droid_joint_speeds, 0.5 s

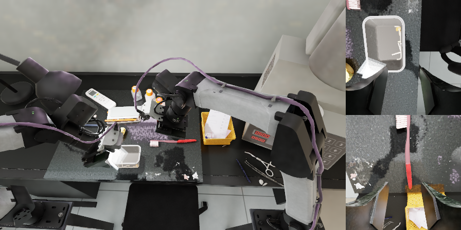R joints 51 120 104 -57 -12 -37, 272 -46 103, 1 34 -94, 100 -2 1, 52. L joints -42 77 50 -38 28 39, 166 169 106, -4 -60 -80, -100 -1 6, 52. Camera -51 -62 663, 58 4 -81, 4 -100 -2

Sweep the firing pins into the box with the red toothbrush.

[-0.02, -0.10, -0.10, -0.01, -0.01, -0.02, 0.40, 0.03, 0.00, 0.02, -0.04, 0.02, 0.01, 0.41]
